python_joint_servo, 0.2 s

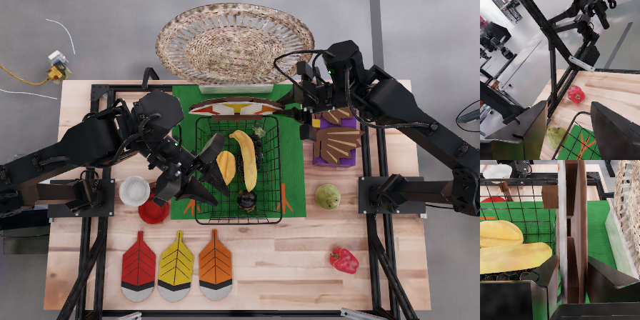R joints -44 86 78 -35 -35 -30, 210 -99 276, -1 82 -57, 100 1 1, 15. L joints 20 91 99 -42 55 65, 0 34 396, -61 -72 -33, -49 67 -56, 30. Camera -2 -3 920, 13 -1 -99, 0 -100 1
right.servo_j([-0.774, 1.498, 1.355, -0.616, -0.617, -0.520])
right.gripper.move(0.015)
left.servo_j([0.350, 1.583, 1.726, -0.734, 0.956, 1.137])
left.gripper.move(0.030)

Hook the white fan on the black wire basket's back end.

right.servo_j([-0.771, 1.497, 1.325, -0.588, -0.616, -0.510])
right.gripper.move(0.000)
left.gripper.move(0.031)
